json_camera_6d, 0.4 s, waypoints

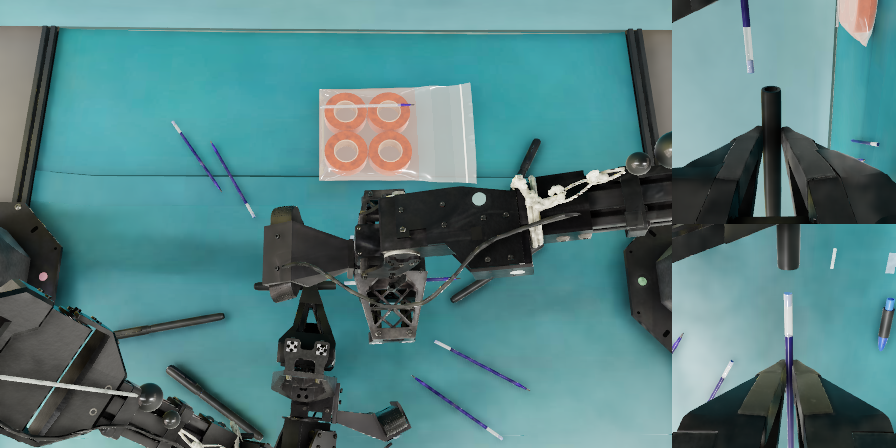R 53 64 697, 0 29 96, -4 -96 29, 1. L -25 79 707, 11 -95 29, -3 29 96, 9. Camera 801, 0 -30 -95
{"right": {"position": [0.053, 0.064, 0.697], "rotation": [-0.999, 0.038, -0.011, -0.039, -0.955, 0.293], "gripper": 0.001}, "left": {"position": [-0.025, 0.079, 0.707], "rotation": [0.994, 0.113, 0.000, -0.033, 0.285, 0.958], "gripper": 0.009}}

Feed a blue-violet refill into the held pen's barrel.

{"right": {"position": [0.048, 0.067, 0.706], "rotation": [-0.999, 0.042, 0.004, -0.039, -0.955, 0.295], "gripper": 0.000}, "left": {"position": [-0.025, 0.079, 0.707], "rotation": [0.994, 0.113, 0.000, -0.033, 0.285, 0.958], "gripper": 0.000}}
